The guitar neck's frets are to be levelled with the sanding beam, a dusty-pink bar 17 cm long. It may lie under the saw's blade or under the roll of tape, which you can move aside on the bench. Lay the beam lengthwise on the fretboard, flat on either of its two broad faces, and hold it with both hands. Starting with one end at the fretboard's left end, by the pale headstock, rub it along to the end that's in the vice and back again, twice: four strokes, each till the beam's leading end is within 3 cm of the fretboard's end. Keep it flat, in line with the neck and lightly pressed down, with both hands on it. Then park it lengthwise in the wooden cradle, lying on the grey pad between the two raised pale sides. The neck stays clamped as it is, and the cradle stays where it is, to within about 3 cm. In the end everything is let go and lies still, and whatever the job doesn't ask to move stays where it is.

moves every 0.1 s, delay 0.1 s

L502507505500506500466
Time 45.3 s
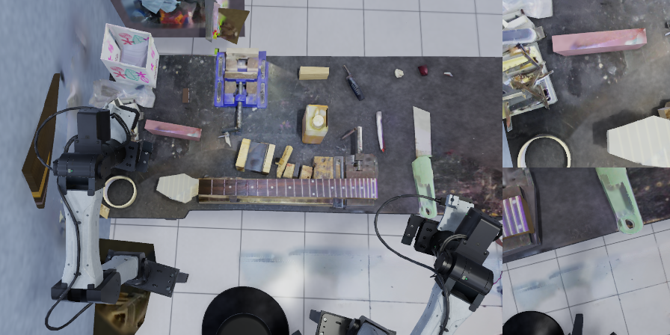C576 R598755284512588545596501472098 L427756331512588546597500474098

L504514510500513500466
L510525519501525500483
L513532526501535499500
L516539529501543499500
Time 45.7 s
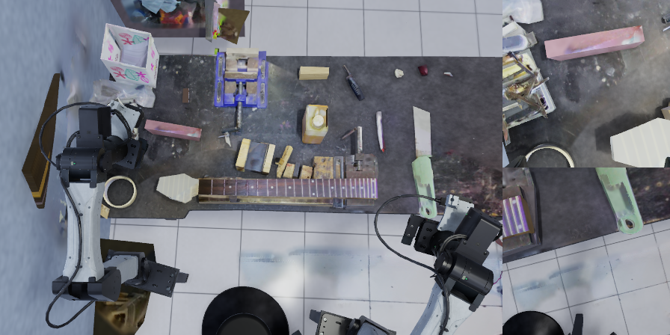C576 R598755284512588545596501472098 L428762334517589543593500463065

L519540530502548498500
L520540529503551498500
L521538530504552497500
L520537532506552496500
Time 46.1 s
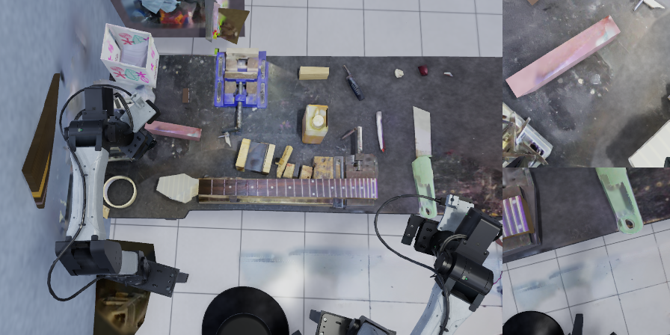C576 R598755284512588545596501472098 L432779343534590527569495428064

L519532536508551495500
L518528536509551494500
L517528536510551494500
L517532535511548494500
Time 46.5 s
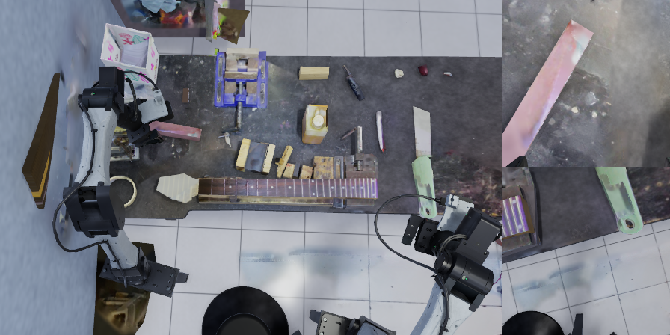C576 R598755284512588545596501472098 L436794352545589503528489405064

L516535532511544494500
L515530522510532494500
L513525514509521495500
L509509509508512495500
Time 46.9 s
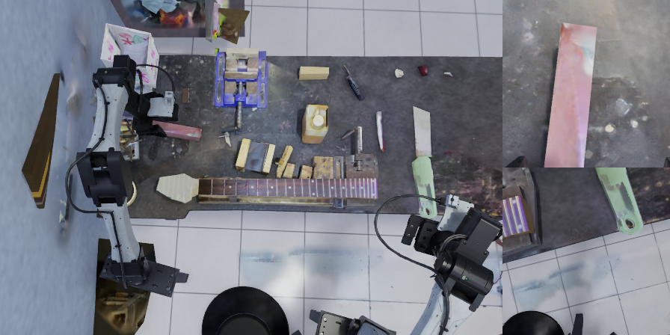C576 R598755284512588545596501472098 L437808360547587488491491401064

L508502505505507496500
L508501502502505496500
L508501502502504496500
L508501502502503496500
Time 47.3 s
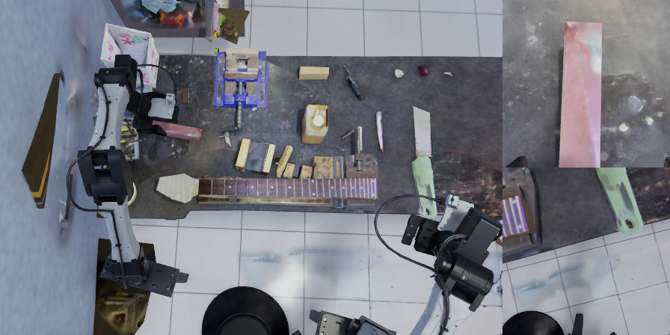C576 R598755284512588545596501472098 L437809361547588489486496401064

L508500502501503496500
L508501501501502497500
L506501501
L503499501
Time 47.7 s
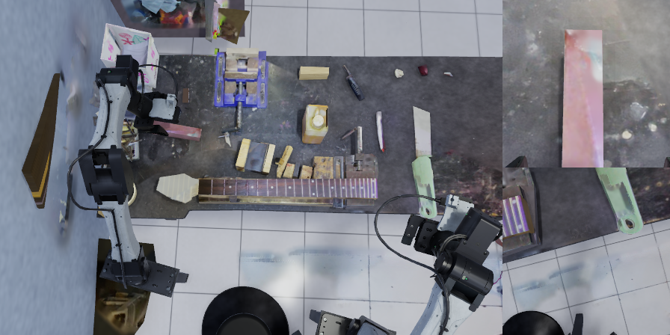C576 R598755284512588545596501472098 L439810361549587489483497401064

hold
hold
hold
L498509503
L496519507
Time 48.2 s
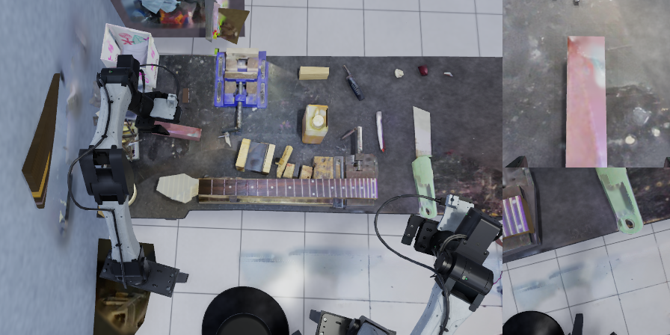C576 R598755284512588545596501472098 L440810361550586490483498401064

L495535509
L493548509
L494546505496499500500
L495537501497499500500
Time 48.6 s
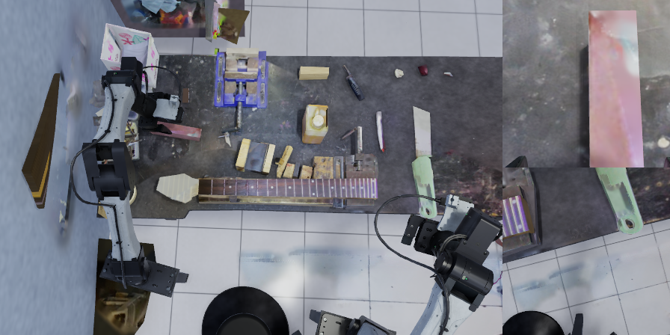C576 R598755284512588545596501472098 L440821365550586490482499402064

L496520500
L496508499
L496503499
L496502500
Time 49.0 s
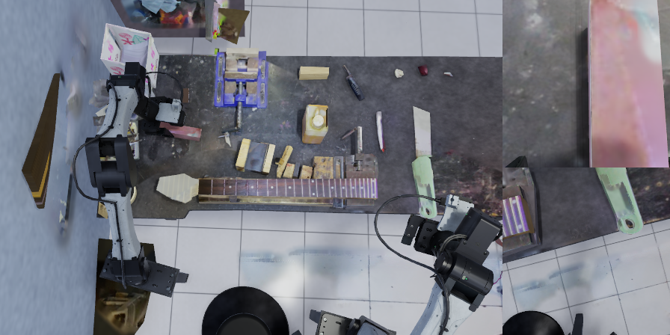C576 R598755284512588545596501472098 L439828365550586489482498402064

L496502500
L496501500
L496501500
L497501500
L498501500
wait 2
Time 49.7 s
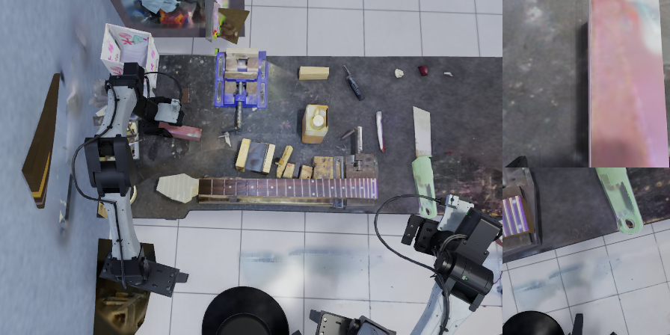C576 R598755284512588545596501472098 L439828365550586489483498402064

hold
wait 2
L500496504
L501492507
L501487511
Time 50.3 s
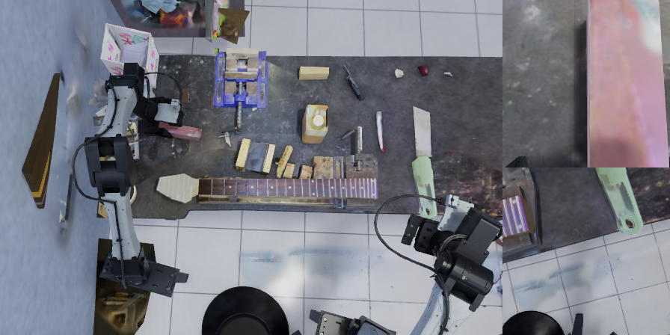C576 R598755284512588545596501472098 L439828365550586488483497402064

L502484514
L503484515
L503485516
L504488517
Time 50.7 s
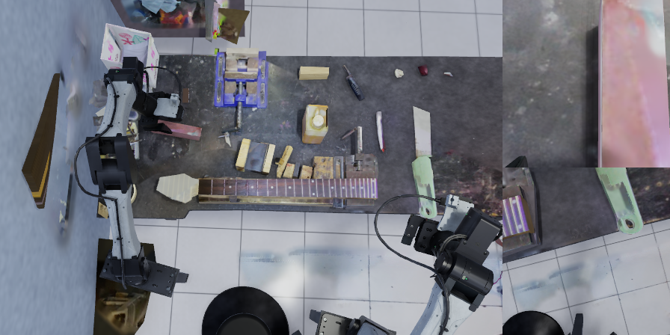C576 R598755284512588545596501472098 L439825368550586488483496402064

L505490519
L506492519
L506493518
L505495513
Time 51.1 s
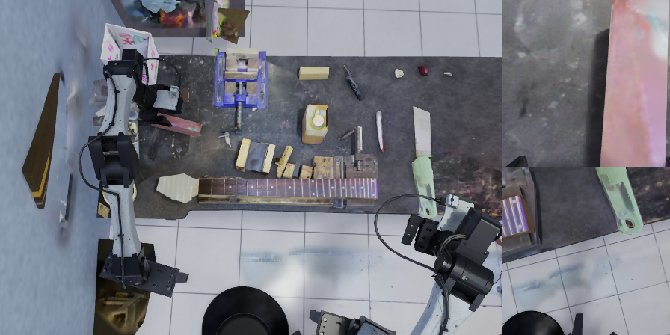C576 R598755284512588545596501472098 L438823373550586488483496402064

L505496508
L504495505
L504495504
L505495503
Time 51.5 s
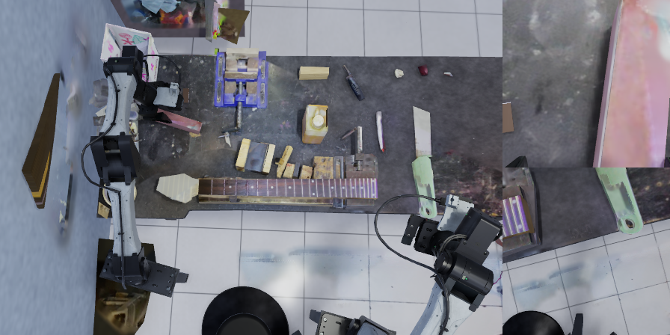C576 R598755284512588545596501472098 L438823375550586489483497402064

L505495503
L504496502
L504497502
L504498500
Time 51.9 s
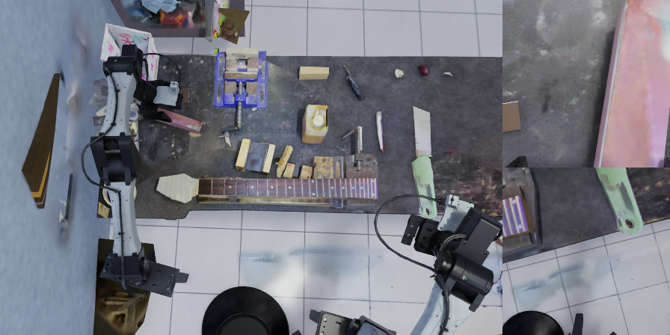C576 R598755284512588545596501472098 L439822376550586490484498401064

L503498500
L502500499
hold
hold
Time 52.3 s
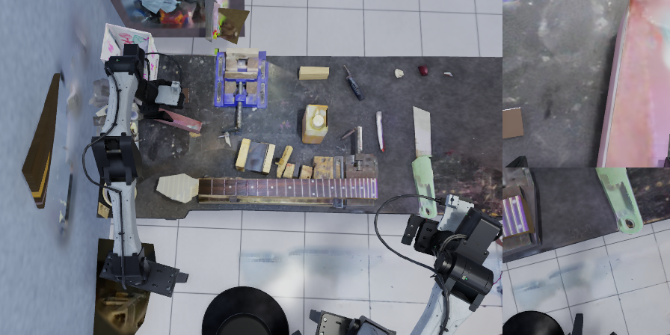C576 R598755284512588545596501472098 L440822376550586490483498401064

hold
L497500498500502502500
L495501496500504503500
L492502495501506505500
L490504496502508506500
L487506495503509507500
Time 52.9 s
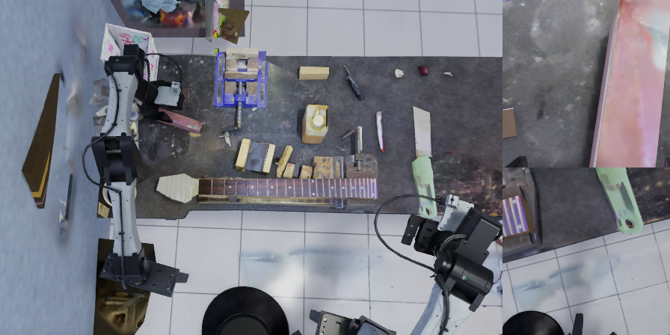C576 R598755284512588545596501472098 L439822375549586488482497402064

L485508496503510508500
L483512497503509509500
L481515498503509510500
L479519498502508510500
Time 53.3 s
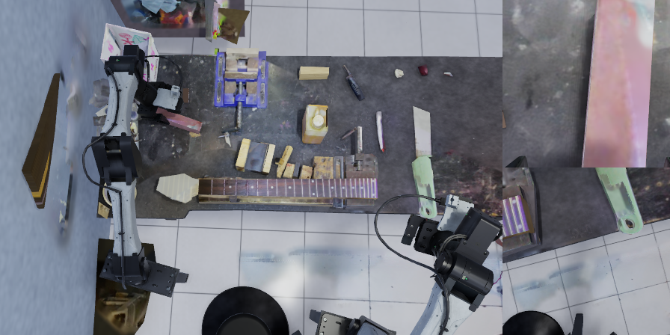C576 R598755284512588545596501472098 L437823374544589487475498403064

L478520498502507510500
L482517497501505508500
L486512496499504506500
L489507497500503504500
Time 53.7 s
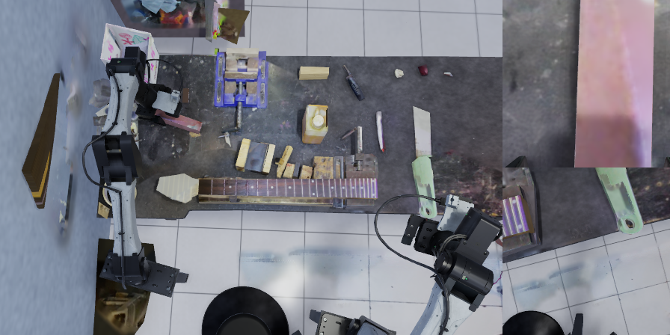C576 R598755284512588545596501472098 L434827374538592487470498405064

L490505499501502503500
L491505498500502503500
L491505497500502503500
L492504498500502503500
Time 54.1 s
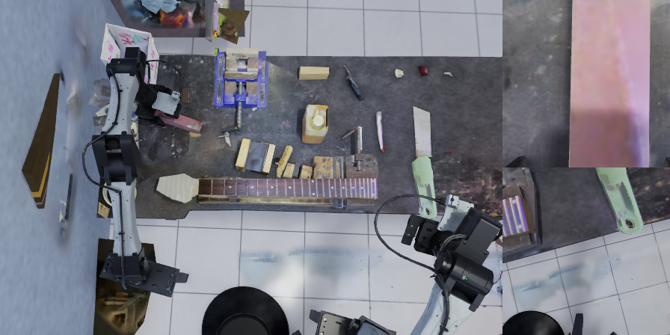C576 R598755284512588545596501472098 L433828374536592486469498405064

L494502499
L495500499
L497500499
L497500499
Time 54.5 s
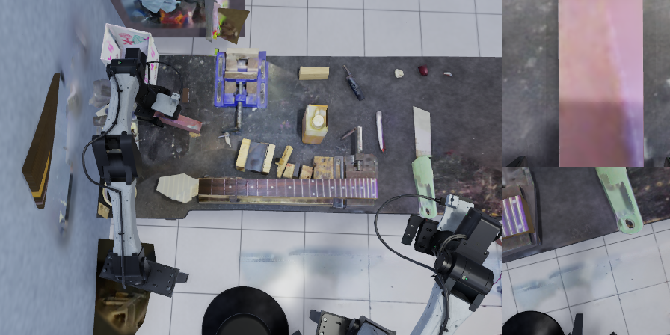C576 R598755284512588545596501472098 L432829373534593486467498406064

L498499499
L499499499
hold
hold
L499499499499499500460
